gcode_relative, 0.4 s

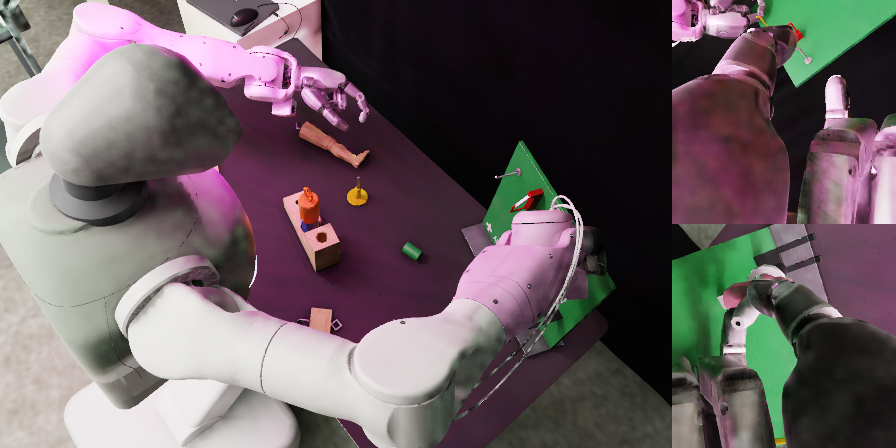R 549 -480 273, 1 -50 -87, -100 -2 0, 11, tips -43 -86 195, -42 -104 194, -26 -78 97, -6 -81 91, 13 -87 80. L 518 53 251, -9 -90 -43, 98 -1 -20, 34, tips -51 76 194, -51 120 194, -28 80 95, -8 83 91, 11 89 81. Camera -20 -527 1156, 33 39 -86, 77 -64 0

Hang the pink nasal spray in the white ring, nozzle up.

T1 G91 G1 X0.0 Y0.0 Z-4.7 A0.0 B0.0 C0.0 S0.0
T2 G91 G1 X0.0 Y0.0 Z0.0 A0.0 B0.0 C0.0 S37.1
